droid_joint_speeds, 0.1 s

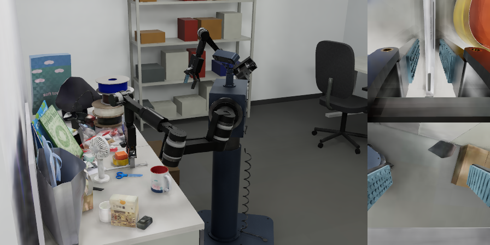R joints 52 0 -108 103 123 -20, 351 -487 204, 29 1 -96, 64 -75 19, 84. L joints -15 42 -82 82 -102 117, 491 340 18, 0 0 -100, 48 -88 0, 25. Torso joints 81. Base. Head 50 37. Camera -105 2112 911, 17 -92 -34, -98 -19 0

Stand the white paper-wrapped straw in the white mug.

[0.00, 0.00, 0.00, 0.00, 0.00, 0.00, 0.00, 0.02, 0.00, -0.01, 0.01, 0.01, 0.00, 0.67, 0.000, 0.000, 0.000, 0.00, 0.00, 0.00]
